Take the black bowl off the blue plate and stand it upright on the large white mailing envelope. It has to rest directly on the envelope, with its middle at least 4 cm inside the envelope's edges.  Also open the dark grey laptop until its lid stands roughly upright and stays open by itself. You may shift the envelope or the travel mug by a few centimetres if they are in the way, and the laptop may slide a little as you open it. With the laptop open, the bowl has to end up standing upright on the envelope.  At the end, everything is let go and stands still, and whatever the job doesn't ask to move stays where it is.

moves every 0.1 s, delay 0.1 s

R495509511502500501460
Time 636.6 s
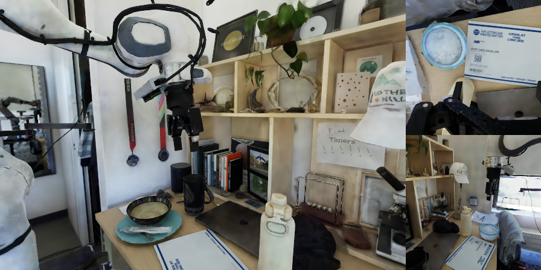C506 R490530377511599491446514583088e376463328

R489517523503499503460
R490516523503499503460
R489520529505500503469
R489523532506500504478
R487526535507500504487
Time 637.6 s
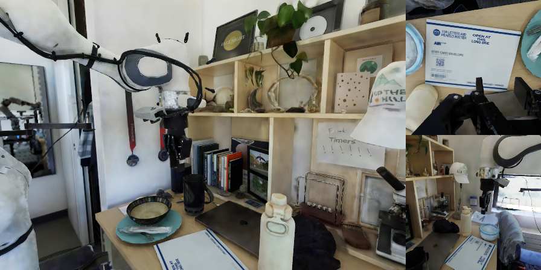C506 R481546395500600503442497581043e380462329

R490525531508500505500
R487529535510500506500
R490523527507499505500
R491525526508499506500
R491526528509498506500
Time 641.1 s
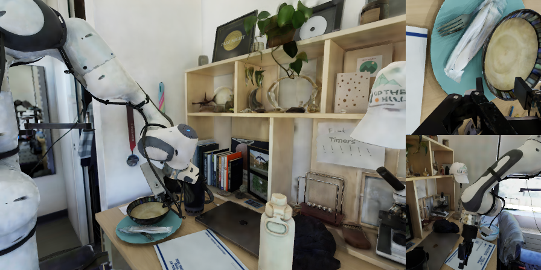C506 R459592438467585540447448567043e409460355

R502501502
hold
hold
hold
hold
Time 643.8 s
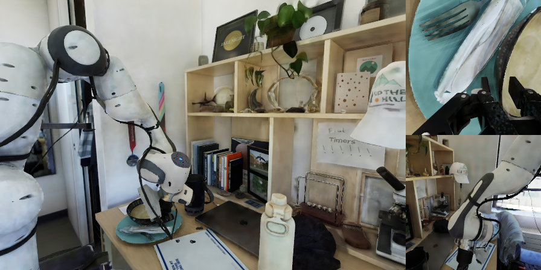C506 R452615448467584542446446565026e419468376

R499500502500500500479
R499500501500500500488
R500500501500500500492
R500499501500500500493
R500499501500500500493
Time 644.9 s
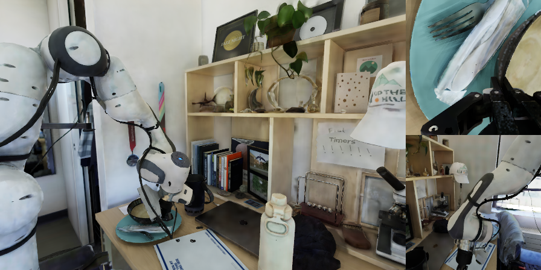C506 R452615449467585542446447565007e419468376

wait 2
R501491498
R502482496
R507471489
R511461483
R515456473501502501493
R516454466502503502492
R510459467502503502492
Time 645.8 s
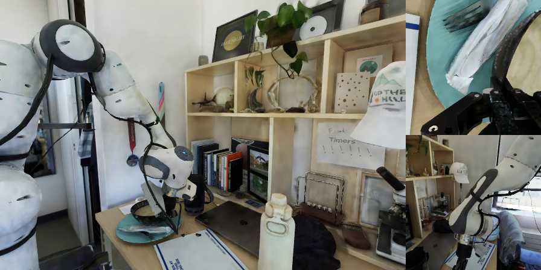C506 R458611445469586540445450567007e418466372

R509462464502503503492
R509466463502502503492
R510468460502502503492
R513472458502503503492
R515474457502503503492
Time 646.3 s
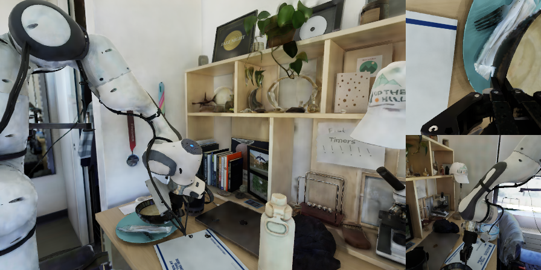C506 R467604432471587540447451569005e416463362

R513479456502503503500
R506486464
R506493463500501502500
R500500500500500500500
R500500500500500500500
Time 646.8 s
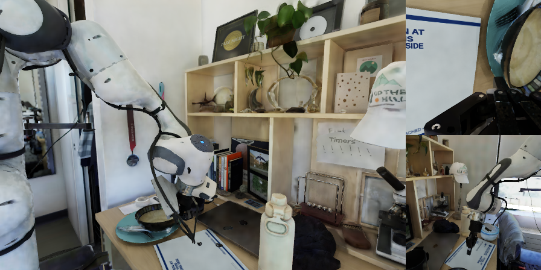C506 R476598420473586543451449571000e415462356

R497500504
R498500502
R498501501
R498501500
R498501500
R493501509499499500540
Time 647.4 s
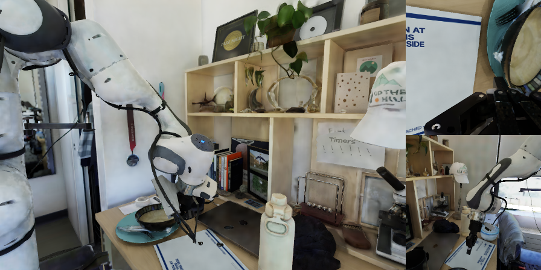C506 R476598421473586543451449571000e415462356

R488501517498499500540
R483506525496497500540
R480512530494496500532
R481521527493495500523
R484527521492495500514
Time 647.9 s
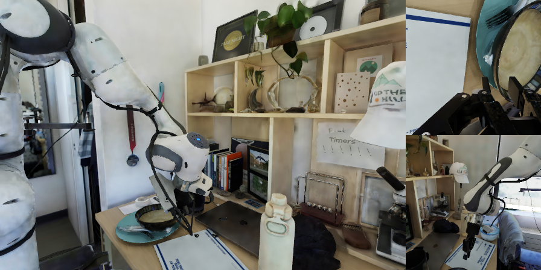C506 R471599427472587540449451571034e415462358

R489527514493496500505
R494526509494497500500
R497522506495498500500
R498518505496499500500
R498515504497499500500
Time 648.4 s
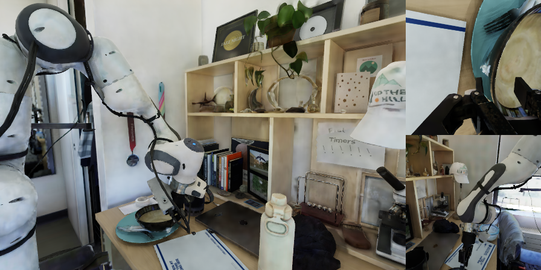C506 R467607432471590533445456571044e417464365

R498512504
R497511504
R497511505
R497511505
R497510505
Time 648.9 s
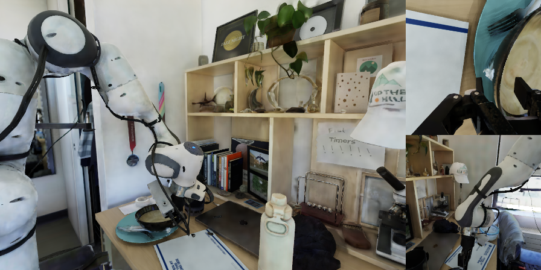C506 R466611433471590531445457572044e419465368

R498508504500499500460
R499505503500499500460
R500504502500499500460
R500503502500499500469
R500502501500499500479
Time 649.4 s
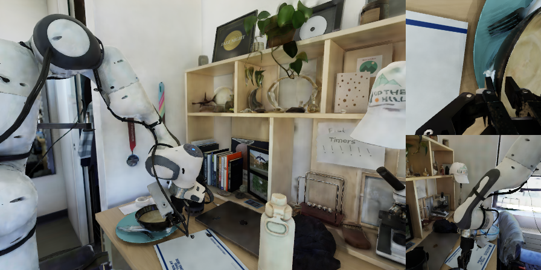C506 R466612434470591530445458572016e420466370

R500502501500499500488
R499501501500499500492
R499501501500499500492
R499501501500500500493
hold
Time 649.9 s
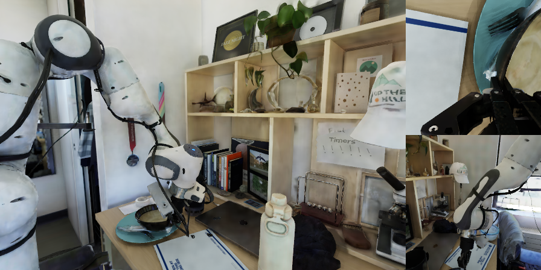C506 R466612434470591530445458572007e420466370

hold
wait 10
R501493497
R502485496
R506475490
R509466483
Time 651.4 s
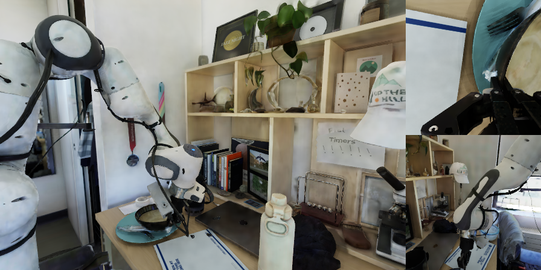C506 R466612435470591530445458572007e420466370

R515460473501502500493
R516456465503503501493
R510460471504503502493
R508462467505503503493
R508465465505503503493
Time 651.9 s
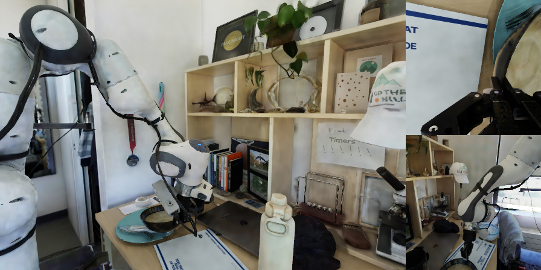C506 R474608426473591530446460574007e419465365

R508468465505502502493
R511472461506502502493
R512475459507502502493
R513478459507501502493
R514482459507502501493
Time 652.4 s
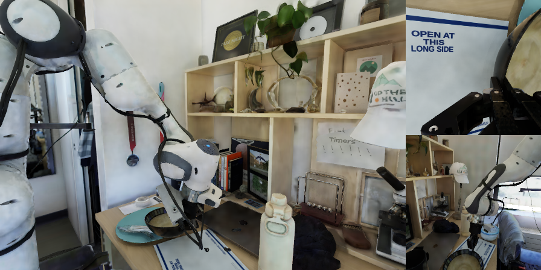C506 R481606412474590533451458576007e420464360

R514486460507502501493
R511488467507501501493
R511496469507501502493
R511500473507501502493
R509499482506501502493
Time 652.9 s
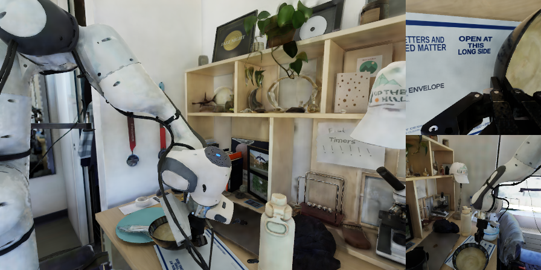C506 R488608396476589537454455577007e423464357

R509501487506500502493
R509501493506500502493
R508500496506500502493
R506495499506499502493
R505494501506499501493
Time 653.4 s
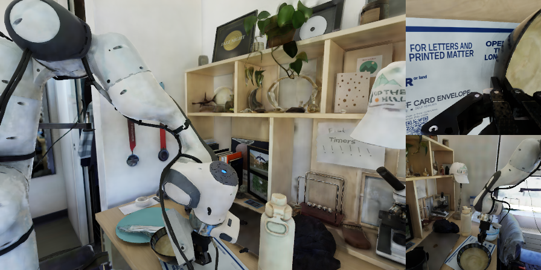C506 R490614390475589538456455577007e428467359

R505495500505499501493
R505497499504500501493
R505499499504500501493
R505499499503500500493
R505501499503500500493
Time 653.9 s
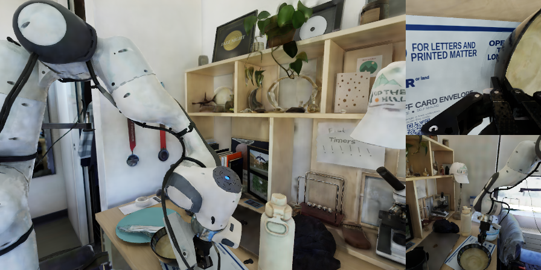C506 R491615390475588540455452576007e430468360

R505502499
R504503499
R504502499
R504502499
R504502499
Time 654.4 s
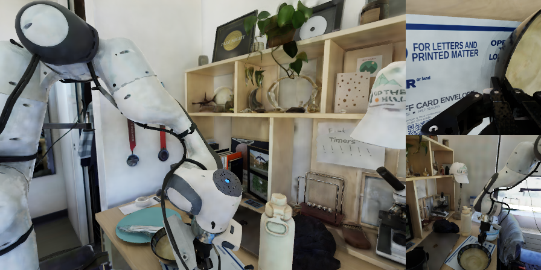C506 R491616390475587541455452575007e431468361

R504502499
R504502499
R504502500
R504502500
R504502500
R504502500
R504501500
R504501500501500500537
R504501500501500500537
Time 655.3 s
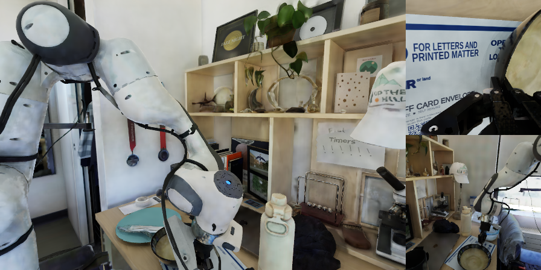C506 R491616390475587542456451575008e432468361

R504501500500500500534
R502500500501499500525
R500497501501499500517
R498495501501499500508
R497495501
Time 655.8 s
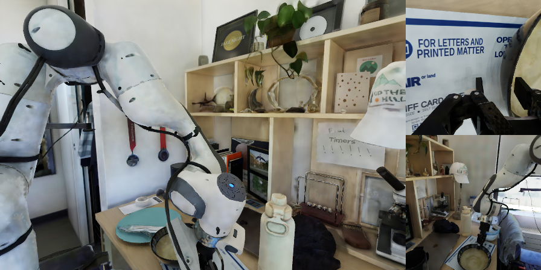C506 R493618389475587542456451575044e433470361

R497495501
R497495501
R497495501
R497495500
R497496500
R497497499
R499487495
R501477491
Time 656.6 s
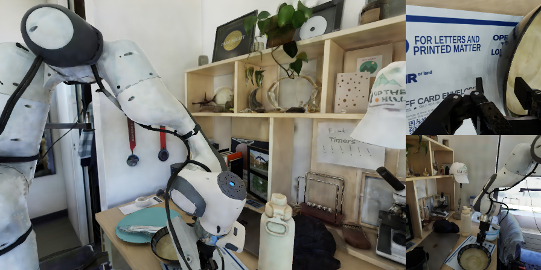C506 R493616390474587543455450574044e432469360

R503460494
R504447500
R502443522500503500486
R499445542500503500486
R495463553499502501489
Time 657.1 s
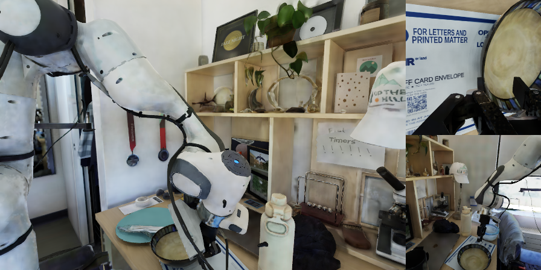C506 R495602391474587543454450573035e425465355

R492480557
R492494555497501502500
R497502539497502501500
R501508539497503500500
R504511542498503500500
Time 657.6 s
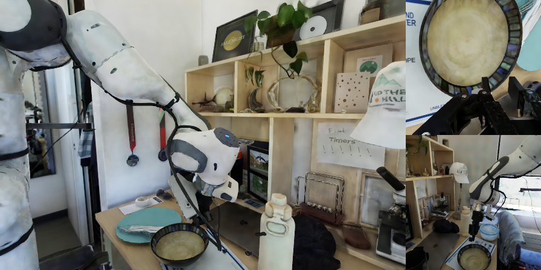C506 R491593408473586543453449572029e419462354

R504514549498504500500
R505515542498503500500
R506520544498503501500
R507523545498503501500
R507525550498504500500
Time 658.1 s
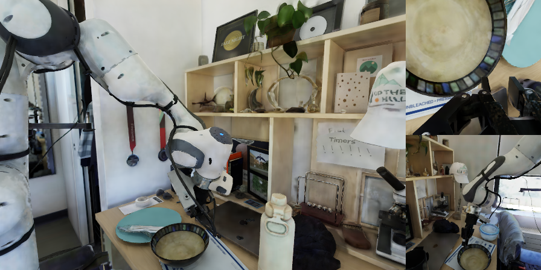C506 R489594421473586543453449572029e420463358

R508523542498504500500
R507526544498503500500
R508528546498503500500
R509530550498503500500
R508527542498504500500
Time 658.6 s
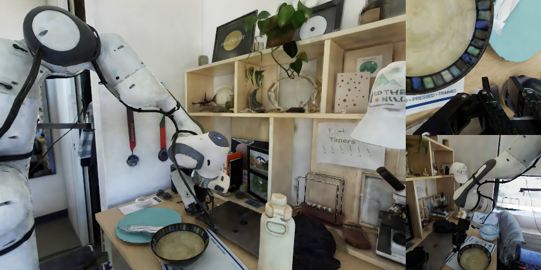C506 R488598435473586543453449572029e424466366

R510530543498504500500
R513532545498504500500
R514532545498503500500
R520532544498503500500
R526531543498503500500
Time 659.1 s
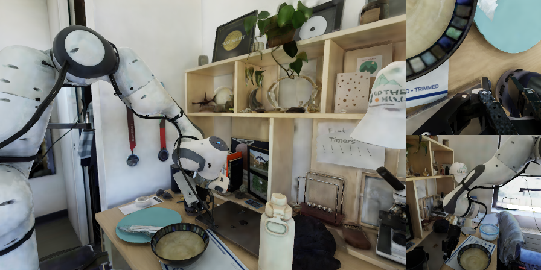C506 R489604448473586543453449572029e429471374

R531526536498504500500
R534522531498504501500
R532518528499503501500
R530515526499502501500
R529514525498502502500
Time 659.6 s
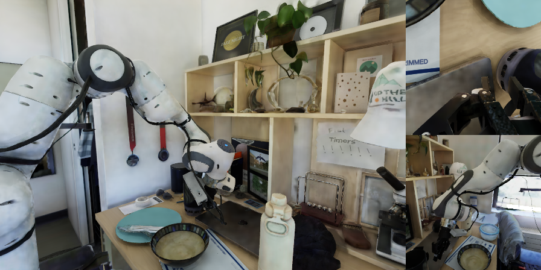C506 R498608458475587543453450573029e434478381

R527514525498502502500
R525515527497502502500
R523516528497501502500
R521517530497501502500
R519517532497501502500
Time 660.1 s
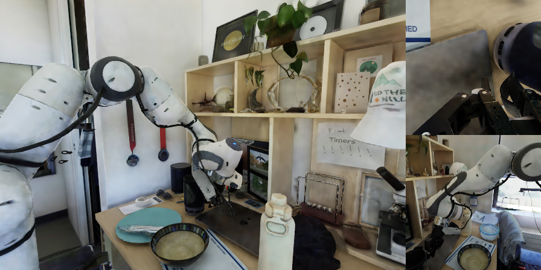C506 R506607465475586544454449573029e439484385

R517517534498501502500
R514517535
R510516537
R507516538497501501500
R504516539497501501500
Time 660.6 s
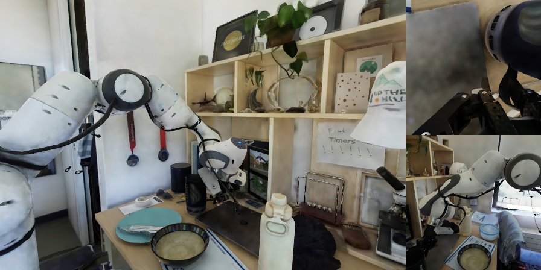C506 R511607475475586544455449573029e442490390

R501516540497501501500
R505517522496506501500
R511517504494511502500
R516517484492518502500
R520515471491523501500
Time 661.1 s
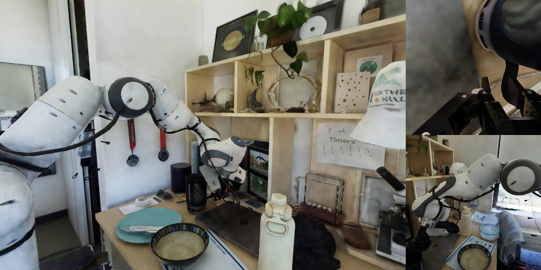C506 R513607481476586544460450576029e443493392

R515513464490526501500
R508510461490528501500
R501505461490529501500
R496503461490529501500
R493502461491529501500
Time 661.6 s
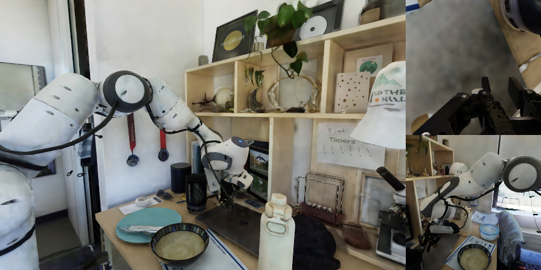C506 R523609466489591540489458590029e441489390

R492503460491529501500
R492504460491529501500
R492505460491529501500
R491506461490529501500
R491506461490529501500
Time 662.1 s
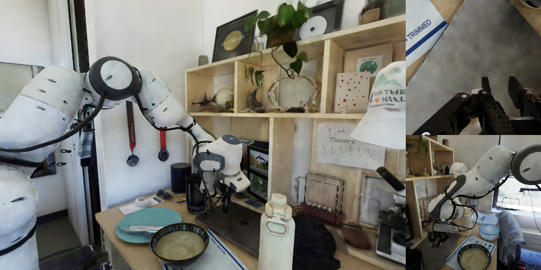C506 R523609453499594535518466592029e436483388

R491507463490529501500
R491508464491529500500
R492511465491529500500
R492513466491529500500
R492517470491527500500
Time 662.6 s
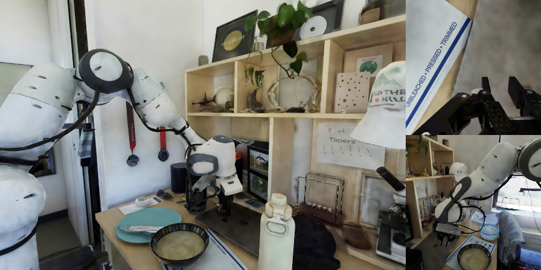C506 R523612438507597522553477582029e430480388

R493519475492525499500
R496517483493518499500
R498519490495512498500
R501520494496508498500
R503518497496505497500
